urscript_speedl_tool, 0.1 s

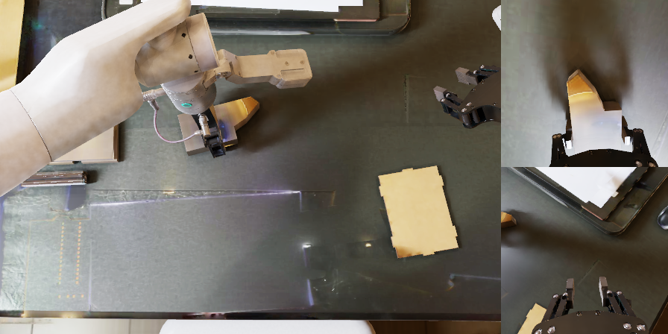R 246 712 300, -46 70 54, 77 1 64, 32. L -70 838 292, 8 100 2, 26 0 -96, 58. Camera 856, -2 96 27, 100 2 0

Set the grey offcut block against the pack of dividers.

speedl(in_tool([0.000, 0.000, 0.000, 0.00, 0.00, 0.00]), a=5) # right
rq_move(139) # right
speedl(in_tool([-0.031, 0.047, -0.123, -0.06, 0.00, 0.40]), a=5) # left
rq_move(112) # left
